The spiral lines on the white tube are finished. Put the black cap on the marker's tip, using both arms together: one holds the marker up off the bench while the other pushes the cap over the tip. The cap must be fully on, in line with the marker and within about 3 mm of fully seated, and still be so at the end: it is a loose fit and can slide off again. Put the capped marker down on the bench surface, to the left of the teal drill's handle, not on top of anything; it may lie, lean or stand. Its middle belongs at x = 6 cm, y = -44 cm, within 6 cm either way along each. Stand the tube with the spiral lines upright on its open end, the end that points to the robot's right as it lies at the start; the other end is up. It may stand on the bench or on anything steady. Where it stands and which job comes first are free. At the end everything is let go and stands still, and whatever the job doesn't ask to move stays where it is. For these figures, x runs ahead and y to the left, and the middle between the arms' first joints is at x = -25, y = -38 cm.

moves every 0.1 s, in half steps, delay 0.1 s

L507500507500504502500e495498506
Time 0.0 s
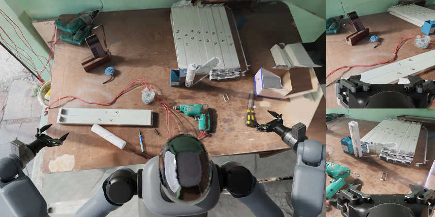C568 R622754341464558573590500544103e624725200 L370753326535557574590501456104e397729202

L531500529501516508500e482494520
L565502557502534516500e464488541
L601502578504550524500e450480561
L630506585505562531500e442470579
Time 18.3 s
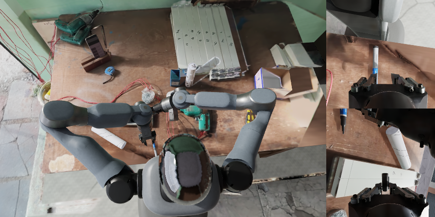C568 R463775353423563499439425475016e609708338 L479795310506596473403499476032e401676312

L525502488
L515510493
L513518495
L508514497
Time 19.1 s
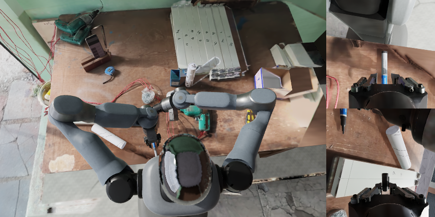C568 R463775353423563499439425475016e609708338 L484800307506596473403500477032e406678319

L500512500
L498514500
L498512500
L500506500
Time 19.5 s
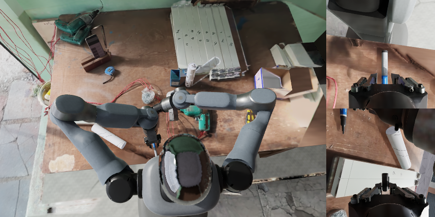C568 R463775353423563499439425475016e609708338 L484802307506596473403500477032e406680320

hold
hold
hold
L500500502500498500468
L500500502500498500468
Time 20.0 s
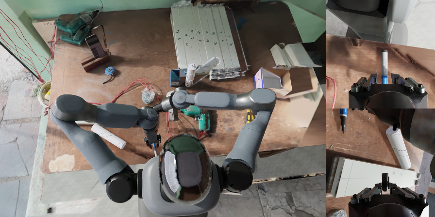C568 R463775353423563499439425475016e609708338 L484802307506596473403499477027e407680320

L500500500500500500479
L500500500500500500487
L500500500500500500487
L500500500500500500487
L496478504
L493458505
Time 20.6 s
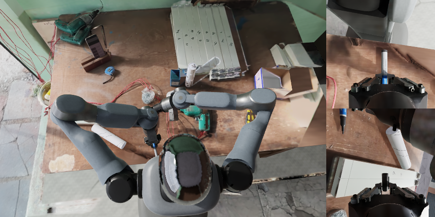C568 R463775353423563499439425475016e609708338 L484802307506596473403499476013e405679318

L482438524509502491490
L469428533514502483490
L458432540518502480490
L453442544522504478490
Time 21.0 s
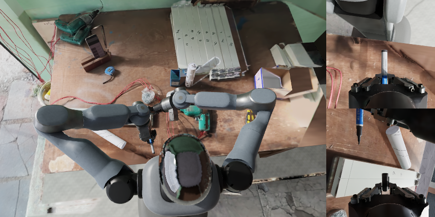C568 R463775353423563499439425475016e609708338 L479790313514597479403509477013e395676304

L456452538518502482490
L465458533516502483490
L480474524509500491490
L491488513504500496490
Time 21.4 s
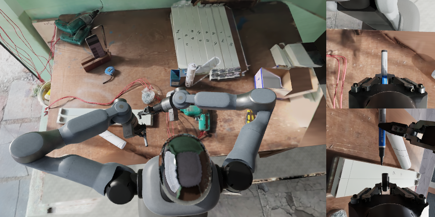C568 R463775353423563499439425475016e609708338 L471781320526596490405524481013e381681282

L493494511
L495496510
L497496508
L498498504
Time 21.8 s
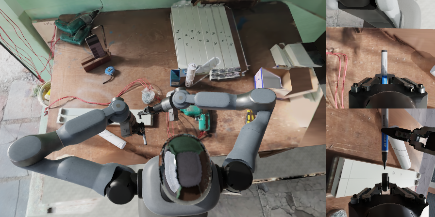C568 R463775353423563499439425475016e609708338 L470780322527596491405525481013e380682280

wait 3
R503500494
R503502486
R506504484
R508506483e504482498
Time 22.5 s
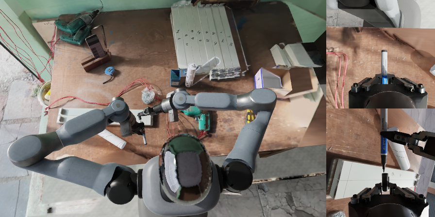C568 R463774351422563499439425475016e609708337 L470780322527596491405525481013e380682280

R507506489e502478500
R507504489
R505504488
R505504488
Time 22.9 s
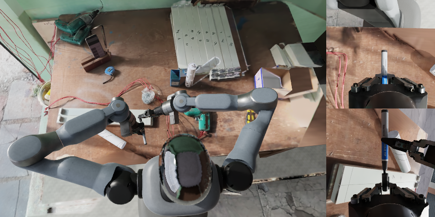C568 R464775348422563499439425475016e609705337 L470780322527596491405525481013e380682280

R505504492
R505504492e500486500
R505504490e500484500
R505502490
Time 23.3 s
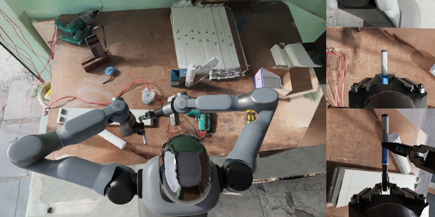C568 R464775347422563499439425476016e610704337 L470780322527596491405525481013e380682280

R503502488
R503502494
R505502494
R505502492
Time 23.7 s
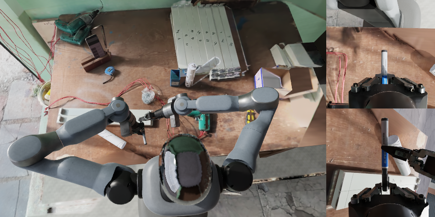C568 R465775345423563499439425475016e610704337 L470780322527596491405525481013e380682280

R505502490
R505504490
R505504490
R505504492
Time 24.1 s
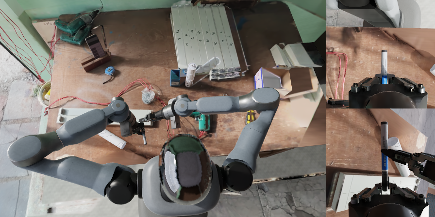C568 R465776343422563499439425475016e610703337 L470780322527596491405525481013e380682280

R505504492e500490500
R503504492e500490500
R503504492
R503504492
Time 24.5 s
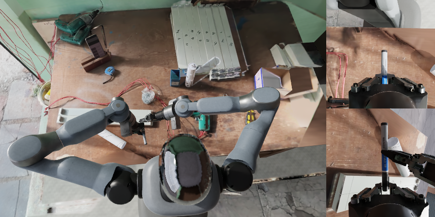C568 R465776343422563500439425475016e611703337 L470780322527596491405525481013e380682280

R503504494
R503504494
R503504492
R503504494
R503504494
R503502494
R502502496
R500502496
R500502496
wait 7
R500502498500500500525
R500502496500500500525
R500500500500500500520
R497494514502502502505 L507498493
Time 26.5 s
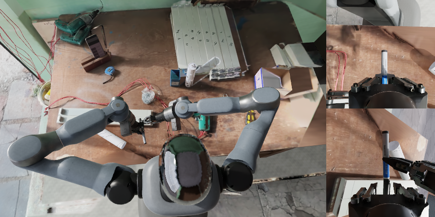C568 R466777340423564498439425475036e611703337 L469780323526596492405525481013e380682280

R497494512 L507498493
R499496508 L505498494
R500498504 L502498496
R510492503
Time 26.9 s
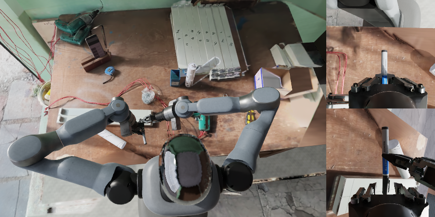C568 R466776341423563499439425475039e611702336 L469780322527596491405525481013e380682280

R518484504
R522480500
R514486499
R516486498
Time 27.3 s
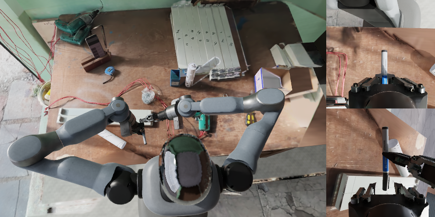C568 R469774342422563500439425475039e614701334 L470780322527596491405525481013e380682280

R520482498
R520484500
R510492499
R502498498
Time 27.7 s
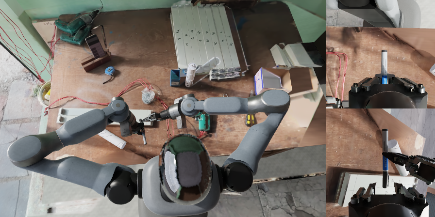C568 R472771342422563500439425475039e617699332 L470780322527596491405525481013e380682280

hold
hold
R511500509500502496500e504492496
R545506537499510488500e517476486
R591508573498522478500e537458468
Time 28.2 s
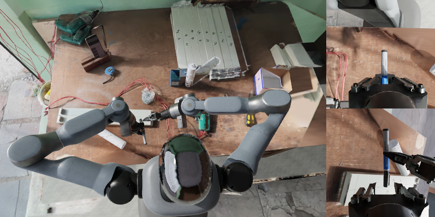C568 R475771344424565501437426477039e619698330 L470780322527596491405525481013e380682280

R635502602495532469500e551444449
R666484609493540467500e561436430
R689464603491544469500e569438412
R697444580488544475500e571448396
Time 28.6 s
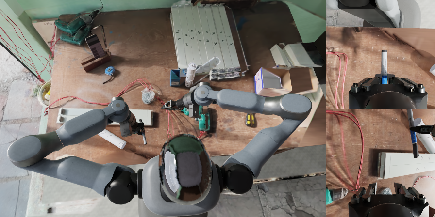C568 R504770362442580513419442498039e629687319 L470780322527596491405525481013e380682280

R692428553486544483500e568464386
R673418523483540490500e562482384
R649416497482534500500e553500389
R621420478483526506500e544516396
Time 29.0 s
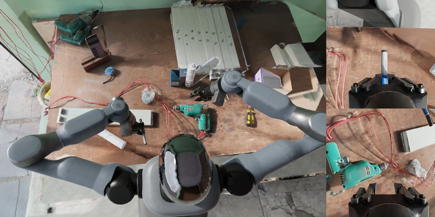C568 R543756369456588516417453530039e643681297 L470780322527596491405525481013e380682280

R592430469485518509500e535528413
R563440468489512511500e525532434
R543456474493508511500e517528449
R524476484495504508500e509518471
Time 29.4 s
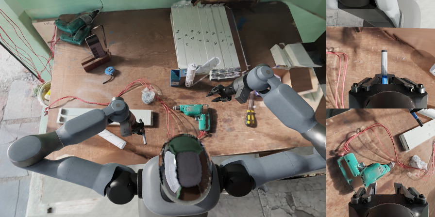C568 R560743363452587512424452545039e650686280 L470780322527596491405525481013e380682280

R511490495e503508490
R504498498
hold
hold
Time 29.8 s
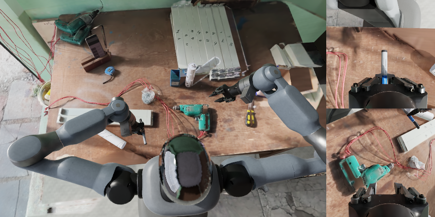C568 R563741361450586511426451546039e651688277 L470780322527596491405525481013e380682280

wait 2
L501500506500498502490e503498508
L503502526499494506490e515486534
L509504553499488512490e534474568
L523502577500484518490e553468598
